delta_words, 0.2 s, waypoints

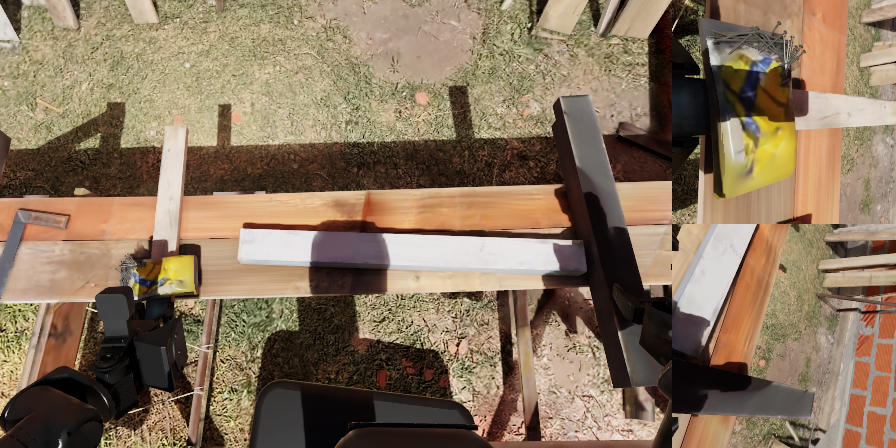R 489 821 208, -32 59 74, 92 1 39, 105. L -336 974 168, -3 75 66, 100 0 4, 47. Camera 1014, 0 94 33, 100 0 0

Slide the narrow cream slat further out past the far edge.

L right 1 up 6 away 5 tipaway 1 close 44
